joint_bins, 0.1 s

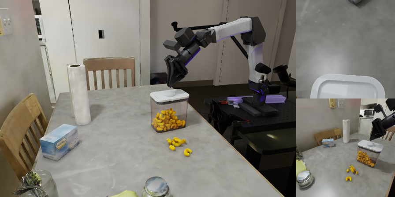R joints 4 108 95 -27 -6 -4, 510 48 207, 75 15 -64, 19 -98 -1, 12. Camera 823 933 519, -22 -90 -37, -97 24 -1

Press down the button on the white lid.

128 128 128 128 128 128 43
